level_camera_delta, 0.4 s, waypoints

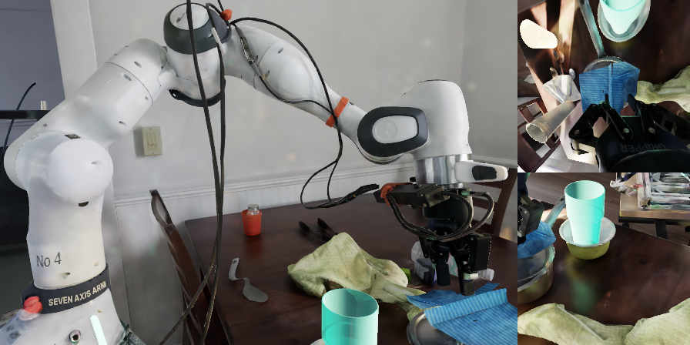R 321 310 502, 4 97 -24, -18 25 95, 49. Camera 475, -1 20 98, 100 4 0

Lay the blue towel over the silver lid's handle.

R500498501500501500499
